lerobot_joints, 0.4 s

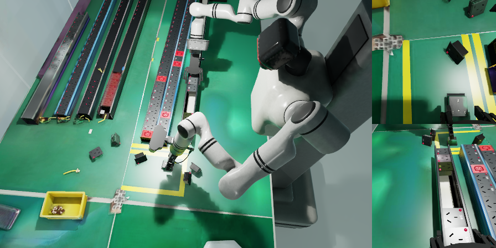R joints 28 90 -86 -43 -101 -90 71, 322 -262 70, 1 57 -82, 100 -1 0, 61. L joints -36 -108 112 87 152 87 143, 379 166 53, 27 -1 -96, -10 -100 -1, 47. Camera 262 546 1014, 6 -51 -86, -99 -11 0
{"right_j1.pos": 28.3, "right_j2.pos": 89.5, "right_j3.pos": -86.0, "right_j4.pos": -42.5, "right_j5.pos": -101.3, "right_j6.pos": -89.7, "right_j7.pos": 70.7, "right_grip.pos": 98, "left_j1.pos": -35.6, "left_j2.pos": -108.2, "left_j3.pos": 112.5, "left_j4.pos": 87.1, "left_j5.pos": 152.0, "left_j6.pos": 87.3, "left_j7.pos": 142.8, "left_grip.pos": 77}

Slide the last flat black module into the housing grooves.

{"right_j1.pos": 28.3, "right_j2.pos": 89.5, "right_j3.pos": -86.0, "right_j4.pos": -42.5, "right_j5.pos": -101.3, "right_j6.pos": -89.7, "right_j7.pos": 70.7, "right_grip.pos": 33, "left_j1.pos": -35.6, "left_j2.pos": -107.9, "left_j3.pos": 112.3, "left_j4.pos": 87.0, "left_j5.pos": 152.0, "left_j6.pos": 87.2, "left_j7.pos": 142.8, "left_grip.pos": 77}
